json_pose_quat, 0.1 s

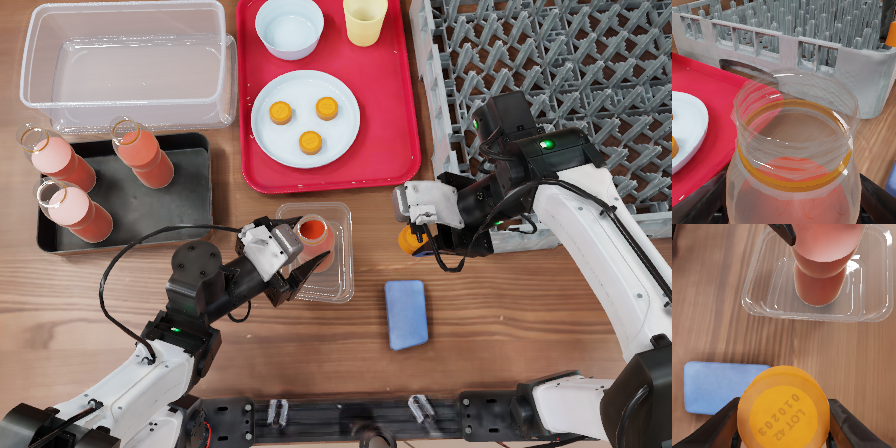R 233 -88 161, -10 60 -80, 99 8 -7, 38. L 245 62 123, 55 -79 -27, -82 -57 -1, 59. Camera 24 31 890, 30 -1 -95, -3 -100 0
{"right": {"position": [0.233, -0.088, 0.161], "rotation": [0.255, -0.650, -0.690, -0.191], "gripper": 0.038}, "left": {"position": [0.245, 0.062, 0.123], "rotation": [0.279, 0.705, -0.374, 0.534], "gripper": 0.059}}

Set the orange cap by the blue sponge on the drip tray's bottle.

{"right": {"position": [0.260, -0.022, 0.209], "rotation": [0.341, -0.528, -0.741, -0.237], "gripper": 0.034}, "left": {"position": [0.236, 0.069, 0.095], "rotation": [0.274, 0.736, -0.369, 0.497], "gripper": 0.048}}
